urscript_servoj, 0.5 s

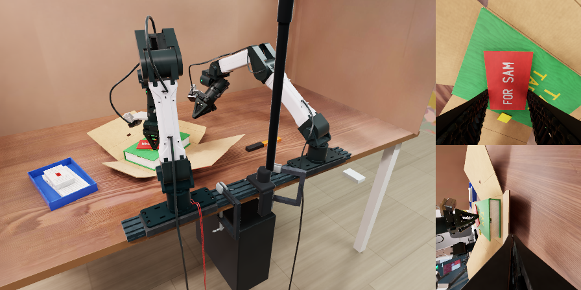R joints 14 144 120 -63 -52 -10, 449 -7 62, -15 78 -61, 34 -54 -77, 0. L joints -12 101 67 -54 -6 -73, 312 205 61, 5 9 -99, 88 -48 0, 59. Camera -592 453 565, 76 -42 -49, -48 -88 0
servoj([0.2412, 2.5145, 2.0997, -1.0985, -0.9105, -0.1736]) # right
rq_move(255) # right
servoj([-0.2179, 1.7708, 1.1722, -0.9487, -0.1118, -1.2680]) # left
rq_move(85) # left

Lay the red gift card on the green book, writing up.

servoj([-0.2172, 1.7802, 1.1542, -0.9275, -0.1130, -1.2502]) # left
rq_move(205) # left
